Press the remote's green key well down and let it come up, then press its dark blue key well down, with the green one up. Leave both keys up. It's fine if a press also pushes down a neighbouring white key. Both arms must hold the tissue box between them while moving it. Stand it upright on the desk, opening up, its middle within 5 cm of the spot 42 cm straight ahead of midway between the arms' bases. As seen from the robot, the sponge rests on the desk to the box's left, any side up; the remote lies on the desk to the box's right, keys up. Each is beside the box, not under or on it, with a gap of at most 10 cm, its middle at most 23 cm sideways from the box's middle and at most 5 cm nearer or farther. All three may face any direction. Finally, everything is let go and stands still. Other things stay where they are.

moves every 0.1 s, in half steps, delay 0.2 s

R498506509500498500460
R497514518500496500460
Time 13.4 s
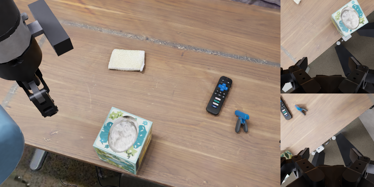C562 R570619277498600500556502417085 L453615310500600502555502416085

R491532542500492500460
R486546560500488500460
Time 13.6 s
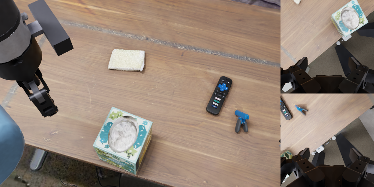C562 R570620278498600500557502418070 L453615310500600502555502416085

R481568587500484500460
R477578600498480501460
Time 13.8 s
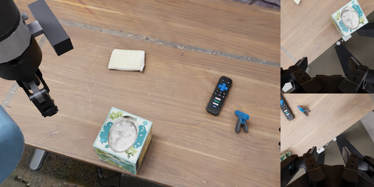C562 R569623283498600501560502420044 L453615310500600502555502416085

R474588612498478499469
R475588614498476499483
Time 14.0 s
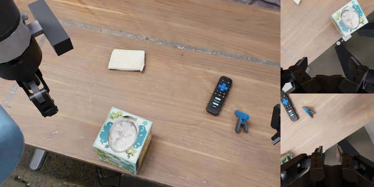C562 R568630293498600501564502423017 L453615310500600502555502416085

R476590613499478498500
R476588613500478500500
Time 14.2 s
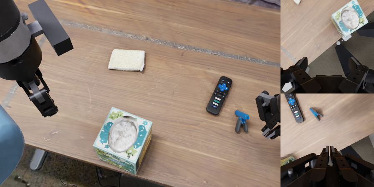C562 R565638303499600500570501428001 L453615310500600502555502416085

R475588614500478500500
R475586615498476501500
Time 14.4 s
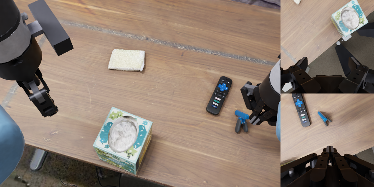C562 R563645314499600500575501433001 L453615310500600502555502416085

R476588613498476499499
R476586611499478498499
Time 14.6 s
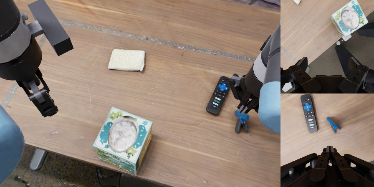C562 R561653325499600500579501439001 L453615310500600502555502416085

R483586584499480498499
R488584558500484500499
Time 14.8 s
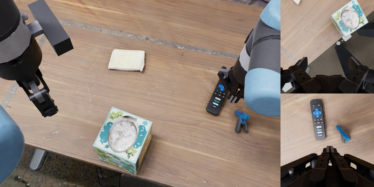C562 R559661335500600500584500445001 L453615310500600502555502416085

R494566523498488501499
R496546509498492501499
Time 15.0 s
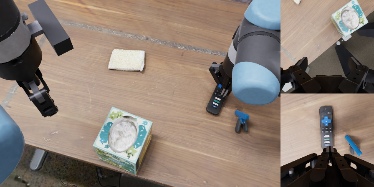C562 R558668341500600500587500450001 L453615310500600502555502416085

R498522499
R498512499
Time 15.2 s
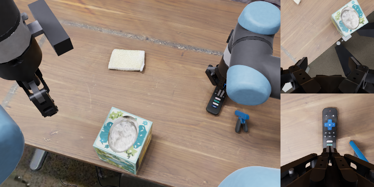C562 R558673343500600500588500452001 L453615310500600502555502416085

R497506497
R499506496
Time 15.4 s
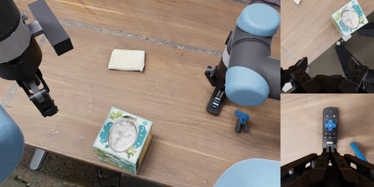C562 R558673343500600500588500453001 L453615310500600502555502416085

R498506494
R498506494
R498506494
R499504496
R499504496
R499504498
R499504496
R499504496
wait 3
